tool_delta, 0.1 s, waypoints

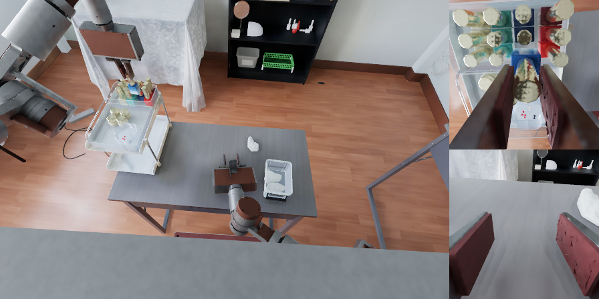R 26 748 431, -7 31 95, 100 0 7, 45. L -326 475 600, 0 100 0, 99 0 -16, 17. Base. Head 3 58. Camera 790, 0 85 53, 100 0 0

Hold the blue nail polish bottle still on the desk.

R500500499500499499499 L499501484500500499483 B500500500
